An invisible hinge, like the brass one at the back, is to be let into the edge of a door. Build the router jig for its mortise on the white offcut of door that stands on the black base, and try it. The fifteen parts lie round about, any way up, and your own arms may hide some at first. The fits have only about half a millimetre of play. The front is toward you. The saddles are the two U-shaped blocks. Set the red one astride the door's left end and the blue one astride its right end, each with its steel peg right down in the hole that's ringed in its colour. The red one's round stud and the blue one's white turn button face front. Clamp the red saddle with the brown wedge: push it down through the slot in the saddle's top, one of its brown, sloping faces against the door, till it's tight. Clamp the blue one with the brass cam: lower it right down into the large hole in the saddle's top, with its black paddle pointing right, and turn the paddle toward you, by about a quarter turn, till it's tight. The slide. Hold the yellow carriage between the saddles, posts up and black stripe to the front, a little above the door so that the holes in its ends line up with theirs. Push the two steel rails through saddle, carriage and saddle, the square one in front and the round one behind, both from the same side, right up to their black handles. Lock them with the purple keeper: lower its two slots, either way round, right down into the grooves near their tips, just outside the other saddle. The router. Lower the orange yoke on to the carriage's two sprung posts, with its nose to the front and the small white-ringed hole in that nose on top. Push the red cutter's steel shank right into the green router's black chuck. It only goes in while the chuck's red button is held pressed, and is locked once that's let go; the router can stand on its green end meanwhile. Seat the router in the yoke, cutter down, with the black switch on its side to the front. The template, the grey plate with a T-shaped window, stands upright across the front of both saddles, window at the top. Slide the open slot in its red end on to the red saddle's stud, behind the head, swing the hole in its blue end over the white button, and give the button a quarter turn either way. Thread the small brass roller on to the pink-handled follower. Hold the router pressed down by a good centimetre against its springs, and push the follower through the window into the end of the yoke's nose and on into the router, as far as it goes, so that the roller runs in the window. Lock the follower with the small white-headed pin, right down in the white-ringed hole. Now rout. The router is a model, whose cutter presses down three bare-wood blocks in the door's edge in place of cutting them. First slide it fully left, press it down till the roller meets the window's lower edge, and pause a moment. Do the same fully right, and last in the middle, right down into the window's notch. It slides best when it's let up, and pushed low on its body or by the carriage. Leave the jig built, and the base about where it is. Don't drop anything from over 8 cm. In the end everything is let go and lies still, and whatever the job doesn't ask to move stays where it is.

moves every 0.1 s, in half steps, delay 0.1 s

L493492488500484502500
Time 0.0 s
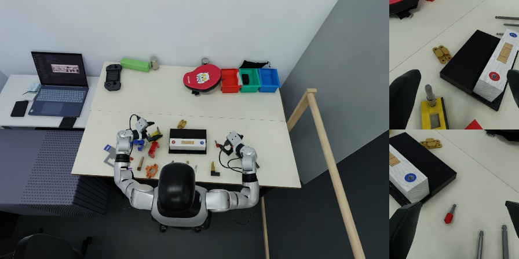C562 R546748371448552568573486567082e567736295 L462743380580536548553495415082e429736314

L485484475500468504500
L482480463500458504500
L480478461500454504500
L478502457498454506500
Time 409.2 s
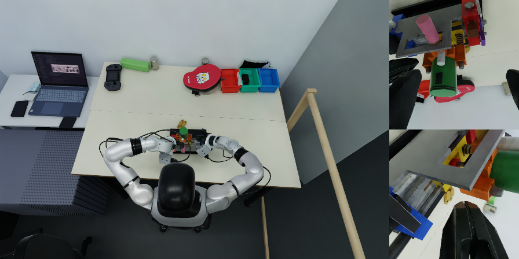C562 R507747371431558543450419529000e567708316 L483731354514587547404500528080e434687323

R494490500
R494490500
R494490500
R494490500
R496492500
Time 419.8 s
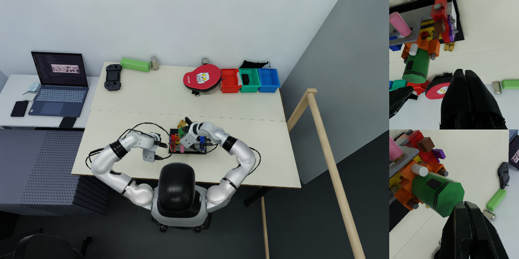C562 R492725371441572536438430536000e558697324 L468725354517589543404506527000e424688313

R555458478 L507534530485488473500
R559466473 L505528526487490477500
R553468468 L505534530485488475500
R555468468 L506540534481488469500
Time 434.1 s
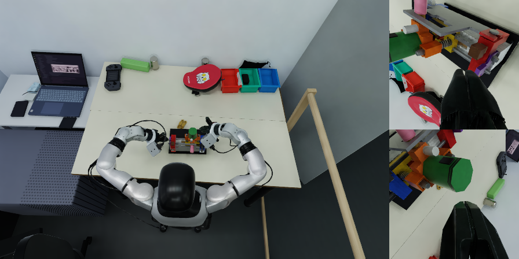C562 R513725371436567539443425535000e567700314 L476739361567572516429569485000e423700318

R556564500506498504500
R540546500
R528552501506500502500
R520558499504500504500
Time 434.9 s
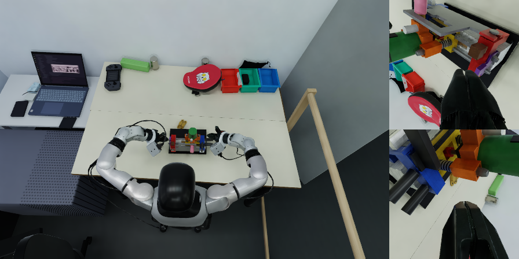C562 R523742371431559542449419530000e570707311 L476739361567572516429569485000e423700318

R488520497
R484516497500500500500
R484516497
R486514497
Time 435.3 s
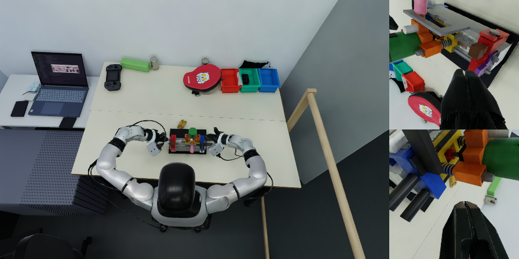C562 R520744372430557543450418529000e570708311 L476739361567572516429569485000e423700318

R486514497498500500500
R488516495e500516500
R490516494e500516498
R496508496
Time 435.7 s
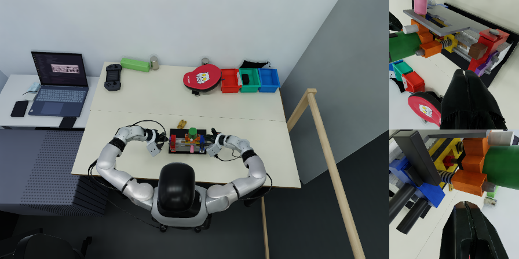C562 R518745371430557543451418529000e569710312 L476739361567572516429569485000e423700318

hold
R502506498
R504508498
R504508496
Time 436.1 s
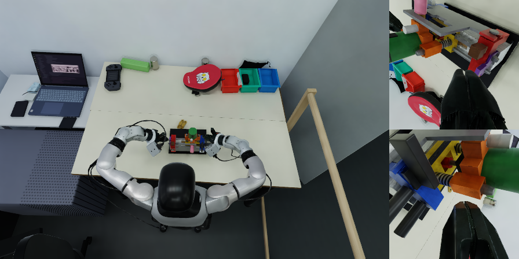C562 R517745371430556543452417529000e569711312 L476739361567572516429569485000e423700318

R504506498
R502504498
hold
hold
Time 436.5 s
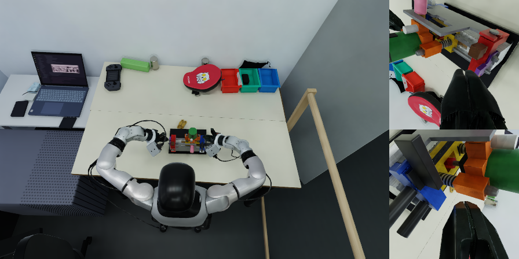C562 R517746371430557543451418529000e569711312 L476739361567572516429569485000e423700318

R496500500
R490500500
R488500501
R484498501
R480498501
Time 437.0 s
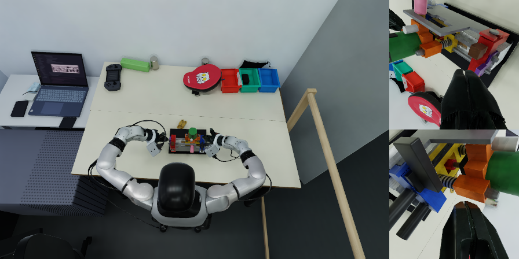C562 R516746371431558543450418529000e569711312 L476739361567572516429569485000e423700318

R482496501
R482496501
R480496499
R480496499
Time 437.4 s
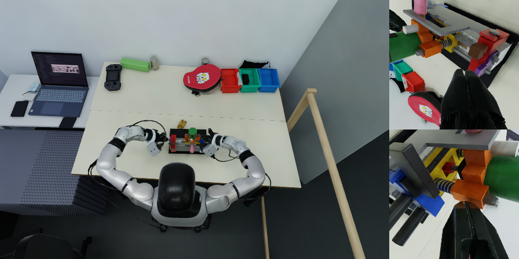C562 R515747372432559544450419530000e569711312 L476739361567572516429569485000e423700318

R476494497502496506500
R472494497500496506500
R472494497500496506500
R472494497
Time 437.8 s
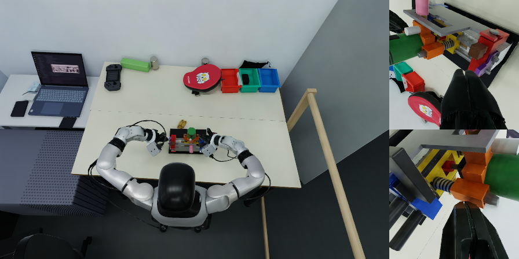C562 R513747372432558544450419530000e569712313 L476739361567572516429569485000e423700318

R472494495
R474494495
R478494495
R482494495
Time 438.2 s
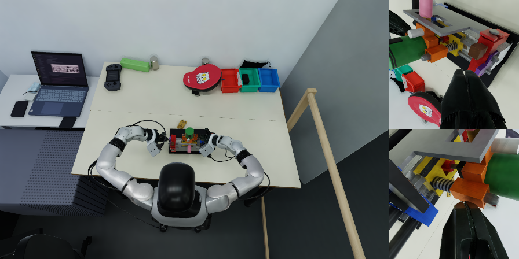C562 R511747372432558545450419530000e568712313 L476739361567572516429569485000e423700318

R484494495
R486494495
R486494495
R488494495
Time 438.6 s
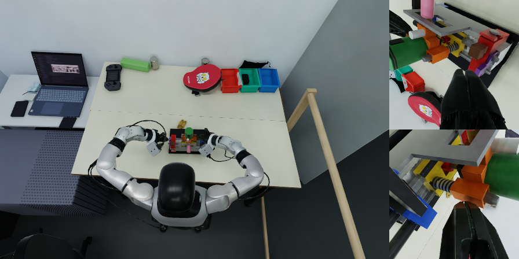C562 R510747372432558545450418530000e568712314 L476739361567572516429569485000e423700318

R492494496
R494496498
R496498498
hold
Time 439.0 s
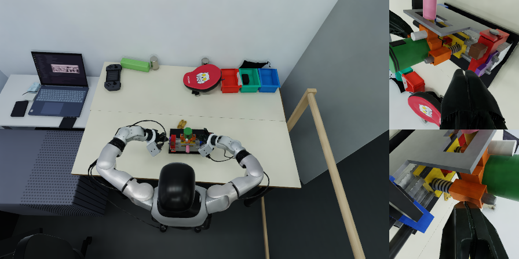C562 R509746371430557543451418529000e568712314 L476739361567572516429569485000e423700318

hold
hold
R518490501500500498500
R536480502500500494500
R532442507500502490500
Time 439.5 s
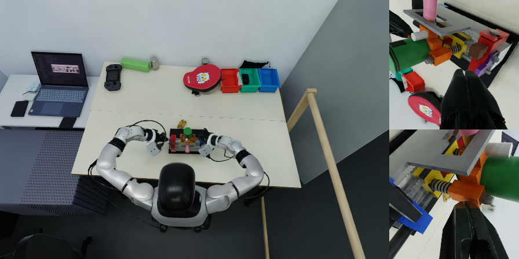C562 R509745371429557542451418528000e568711314 L476739361567572516429569485000e423700318

R525412511497506486500
R496388506495506488500
R478386501491506488500
R462424500489508486500
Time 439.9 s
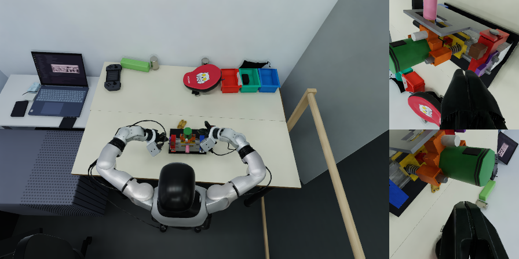C562 R509728372432561542445421527000e567704315 L476739361567572516429569485000e423700318

R456464500487508487500
R462492502487508489500
R476498507490510490500
R492514508492510490500
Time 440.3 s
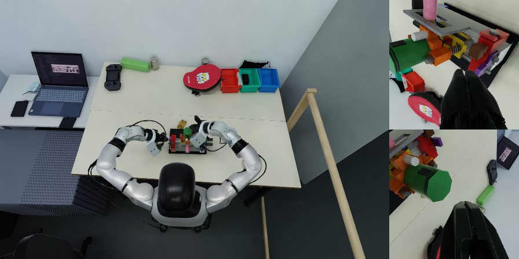C562 R499719370436567538440426530000e563700320 L476739361567572516429569485000e423700318

R502524508494508492500
R508528508496506494500
R510526508498506494500
R508526510498506494500
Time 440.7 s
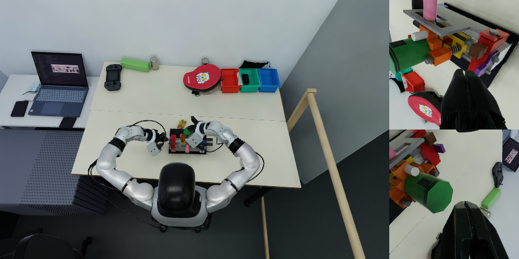C562 R497722369438569536439428533000e561700322 L476739361567572516429569485000e423700318

R508524510500506494500e498516504
R510524510500506494500
R511518512500506494500
R511510512502506494500
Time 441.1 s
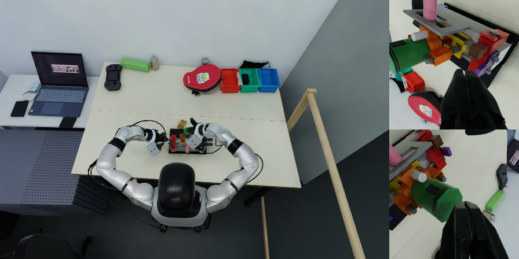C562 R496726369438571534438429534000e561702322 L476739361567572516429569485000e423700318

R513508511502506496500
R515506511502508496500
R515504511500508496500
R515504513502508496500
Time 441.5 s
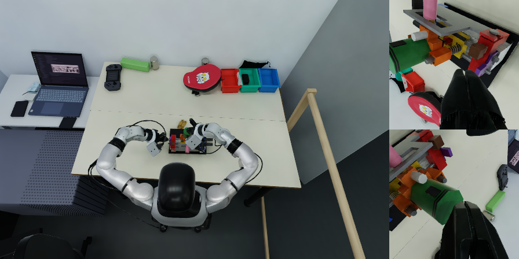C562 R496726369438571534438430534000e561702323 L476739361567572516429569485000e423700318

R517504513502508496500
R512502509502506496500
R508502506
R504502504
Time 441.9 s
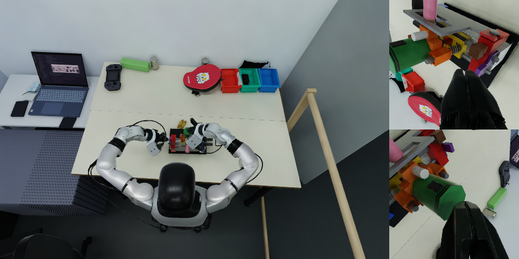C562 R497727370440572536437430535000e561702322 L476739361567572516429569485000e423700318

hold
hold
R500508500
R500518500
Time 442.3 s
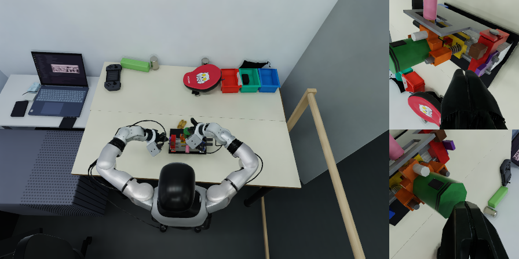C562 R498727370441572537437431535000e561702322 L476739361567572516429569485000e423700318

R498524500
R498526498
R496524498
R496524496
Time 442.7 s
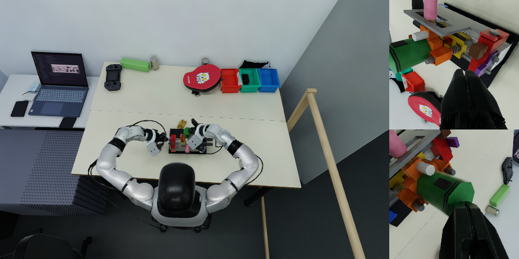C562 R498730371441571538438430536000e561704322 L476739361567572516429569485000e423700318

R496522496
R498522492496498496500
R502524492494498494500
R504524490492498494500
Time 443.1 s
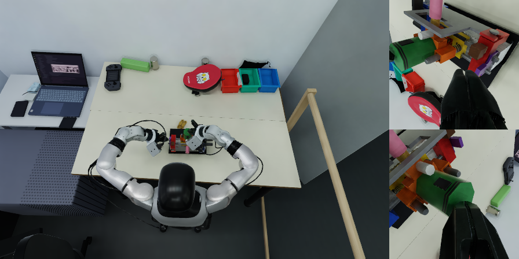C562 R498732371441572538438430536000e561705322 L476739361567572516429569485000e423700318

R504522490494498494500
R502518492496498496500
R500516492496498496500
R502514494496498496500
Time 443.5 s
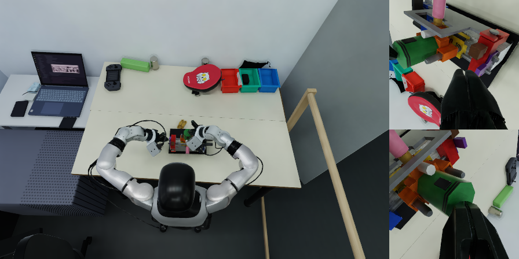C562 R499733371442572537437431536000e561705322 L476739361567572516429569485000e423700318

R502514492496498496500
R500514492496498496500
R500512494
R502510494
R502508494
R500508494
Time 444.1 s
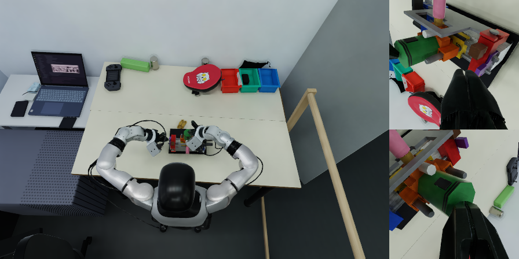C562 R499734371442573537437431537000e561705322 L476739361567572516429569485000e423700318

R500508494
R502508494
R502508494
R500508494
R502508494
R502508496
R500508494
R500496496
R498484496498498500500
R498474498
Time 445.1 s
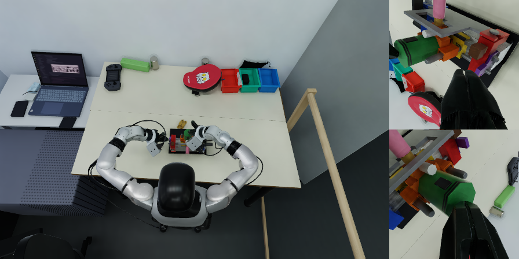C562 R499734371443574537436432537000e561705322 L476739361567572516429569485000e423700318

R494464498500498506500
R492456502504498508500
R492454502504500508500
R494466502504500508500
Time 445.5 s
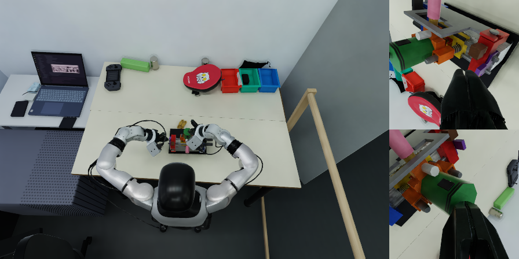C562 R499730370443574536435433536000e561703322 L476739361567572516429569485000e423700318

R494476502502500506500
R494480504502500506500
R494482504502500506500
R492482502502500506500
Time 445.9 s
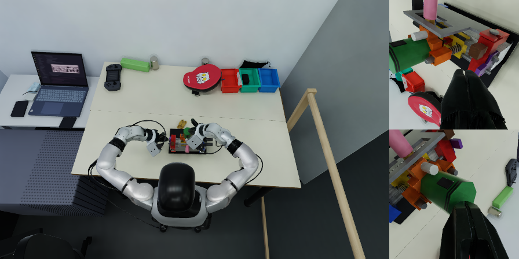C562 R499729370443574536435433537000e561703322 L476739361567572516429569485000e423700318

R492482500504500506500
R494484502502500506500
R496490502
R498494502
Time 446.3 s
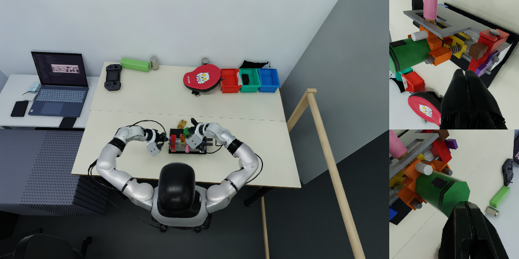C562 R498727371442573536437431536000e561702322 L476739361567572516429569485000e423700318

hold
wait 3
R500498500500500500540 L502500500500500500540
R502496500500500500540 L502500500500500500540
R510478494500500500540 L502500500500500500540
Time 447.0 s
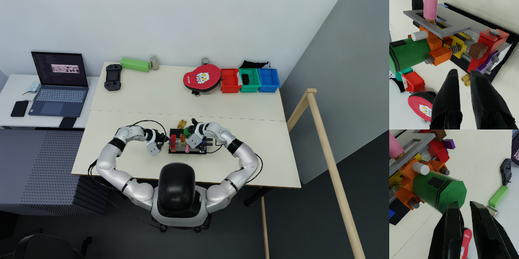C562 R498727371441572537438431536021e561702322 L476739361567572516430569485020e423700318

R518466489500500500540 L502500500500500500540
R521462487500500500538 L502500498500502500539
R514478489498498500522 L502500500500502500524
R512482491498498498507 L500500500500500500509
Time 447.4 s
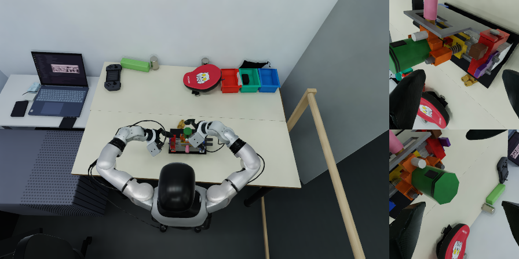C562 R500721370441571537438430536075e562700321 L476739361567572517430569485073e423700318

R512484493
R514482493
R512486493
R512486495
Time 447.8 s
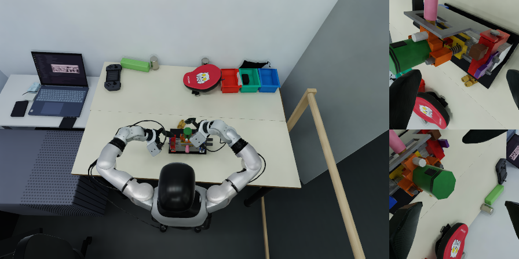C562 R502718368441572536437430535081e563698320 L476739361567572516429569485081e423700318

R512486495
R512486497
R510490498
R508496498
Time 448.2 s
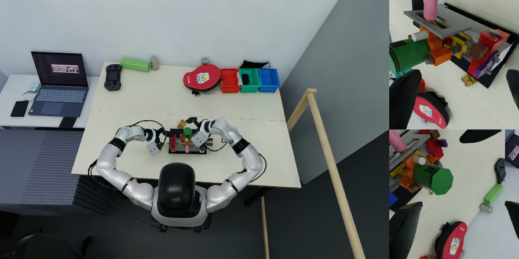C562 R503715368441572536437430535081e563697319 L476739361567572516430569485081e423700318

R506500500
R506502500
R504504500
R504502500
R504502500
hold
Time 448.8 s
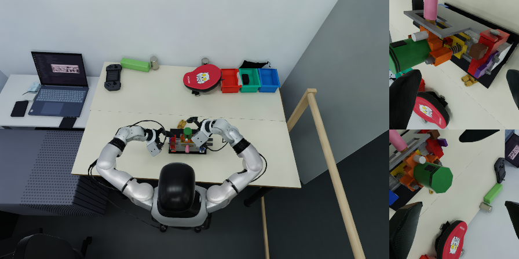C562 R503714367441572536437431535081e563697319 L476739361567572516430569485081e423700318

hold
hold
hold
hold
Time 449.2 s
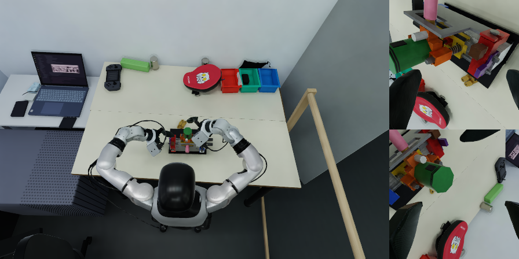C562 R504714367441572536437431536081e563697319 L476739361567572516430569485081e423700318

hold
hold
hold
hold
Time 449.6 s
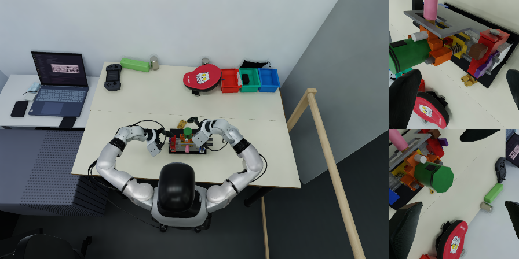C562 R504714367441572536437431536081e563697319 L476739361567572516430569485081e423700318

hold
hold
hold
hold
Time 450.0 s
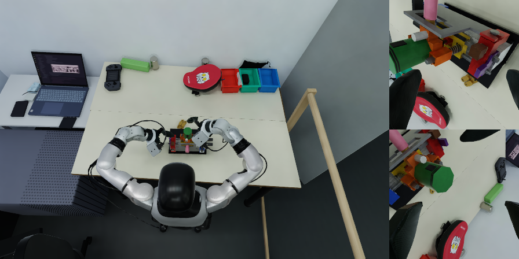C562 R504714367441572536437431536081e563697319 L476739361567572516430569485081e423700318

done
